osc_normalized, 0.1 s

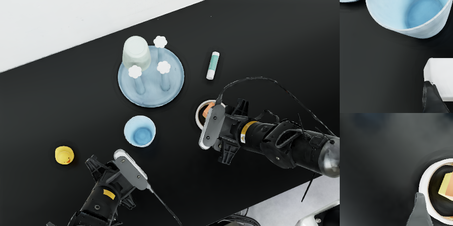R 310 -150 93, 43 20 -88, 72 -67 20, 49. L 318 95 66, 45 -31 -84, -88 -30 -37, 26. Camera 226 8 765, 23 -10 -97, -41 -91 0

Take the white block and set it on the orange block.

[-0.036, 0.041, 0.016, 0.011, 0.055, 0.073, 0.00, -0.069, -0.021, 0.009, 0.052, 0.078, -0.041, 0.57]
